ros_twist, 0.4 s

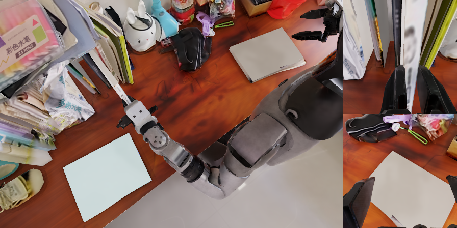R 170 -269 183, 72 34 -61, 41 -91 -3, 81. L 298 288 134, 99 1 -17, 1 -100 4, 12. Camera 34 315 701, 25 -18 -95, -59 -81 0

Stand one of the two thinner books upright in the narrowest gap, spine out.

right_twist: {linear: {x: 0.000, y: 0.000, z: 0.000}, angular: {x: 0.00, y: 0.00, z: 0.00}}
right_gripper: {position: 0.081}
left_twist: {linear: {x: 0.026, y: -0.003, z: -0.001}, angular: {x: 0.00, y: 0.00, z: 0.00}}
left_gripper: {position: 0.000}
